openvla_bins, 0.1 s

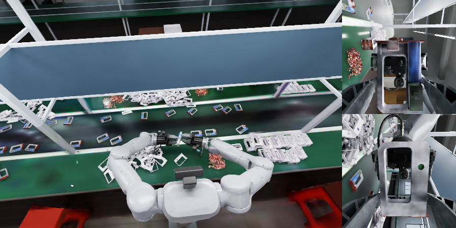R 77 173 1132, -96 -22 20, -2 -62 -79, 64. L 53 195 1115, 100 1 -4, -2 -62 -79, 63. Camera 1224, -2 -62 -78

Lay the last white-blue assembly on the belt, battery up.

128 128 128 128 128 128 237 128 128 128 128 128 128 152
